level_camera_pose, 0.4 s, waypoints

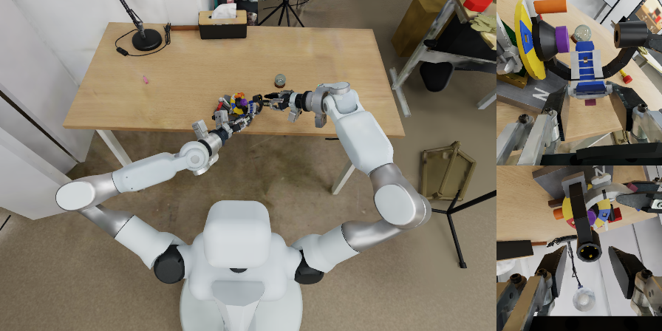R 63 749 688, -79 42 44, -56 -21 -80, 45. L 3 813 659, 59 26 77, 70 -64 -32, 38. Camera 877, 1 88 48, 100 -1 0
R516687422421542544444479420045 L501703415559526577570436468038

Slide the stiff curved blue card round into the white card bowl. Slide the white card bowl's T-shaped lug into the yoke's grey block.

R511689424421543544444479420045 L501703415559526577570436467026
